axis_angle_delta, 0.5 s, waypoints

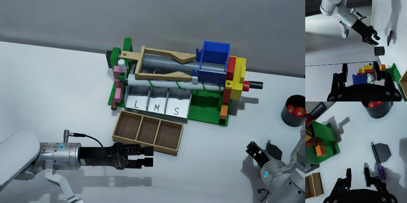R 542 -195 86, 66 10 -75, -34 -85 -41, 26. L 452 54 176, 14 -99 0, 1 0 -100, 51. Camera 103 -15 1043, 48 8 -87, 15 -99 0

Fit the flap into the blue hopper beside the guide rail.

right position: -3.9 -2.2 -2.9; rotation: -0.74 0.43 0.52 27.3; gripper: 2.5
left position: 0.0 0.0 0.0; rotation: 0.41 -0.41 0.82 0.1; gripper: 5.2
